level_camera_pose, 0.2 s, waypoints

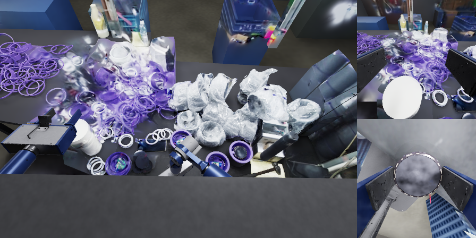R 12 845 170, 1 100 -1, 80 0 60, 66. L -392 527 332, 2 36 93, 100 0 -2, 86. Base. Head 0 60. Camera 876, 3 86 51, 100 -3 0
R503711293501600499580500560066 L402632333502536593600500498086 B500500500 E500500

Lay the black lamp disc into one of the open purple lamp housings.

R507704295500600500580500560055
